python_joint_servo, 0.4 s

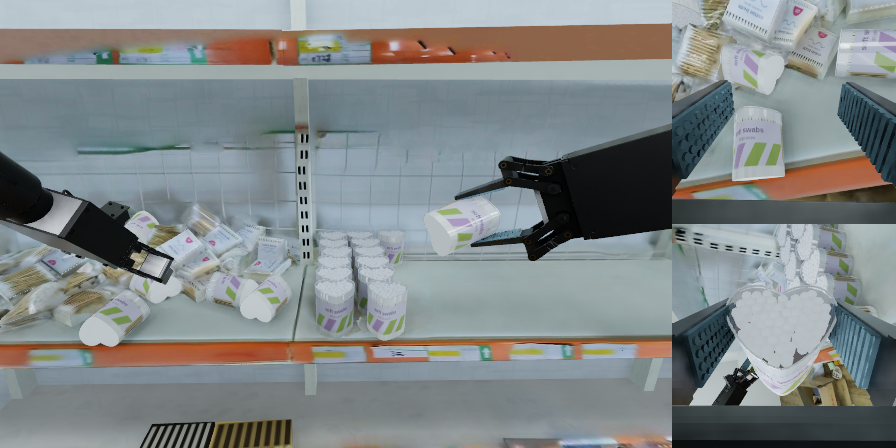R joints 41 12 -106 130 61 69, 507 -187 196, 57 72 -39, -18 -36 -92, 58. L joints -52 38 -104 89 -95 145, 533 290 110, 75 5 -66, -15 -96 -24, 70. Torso joints 54. Base. Camera 93 0 318, 95 -1 -30, -1 -100 0
right.servo_j([0.709, 0.204, -1.843, 2.268, 1.061, 1.201])
right.gripper.move(0.058)
left.servo_j([-0.905, 0.655, -1.815, 1.557, -1.651, 2.525])
left.gripper.move(0.070)
torso.move(0.054)
base.move(0.000, 0.000, 0.000)

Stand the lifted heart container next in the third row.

right.gripper.move(0.054)
left.servo_j([-0.890, 0.410, -1.870, 1.416, -1.734, 2.496])
left.gripper.move(0.072)
base.move(0.000, 0.000, 0.001)
